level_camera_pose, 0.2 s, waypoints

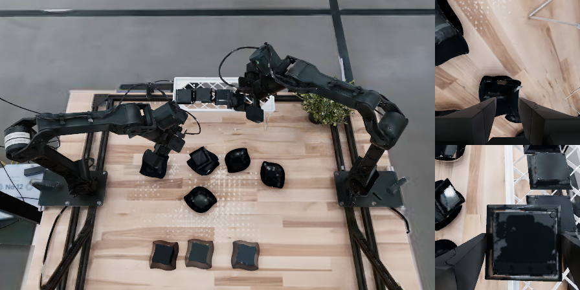R 68 846 539, -64 76 9, 4 -9 100, 60. L -130 906 418, 37 91 17, 49 -34 80, 26. Camera 1049, 0 91 41, 100 0 0
R517712385436576509504491600060 L468726354537591517549466580026

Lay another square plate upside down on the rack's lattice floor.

R521713394450587504501496600048 L459732356511599504534492594026
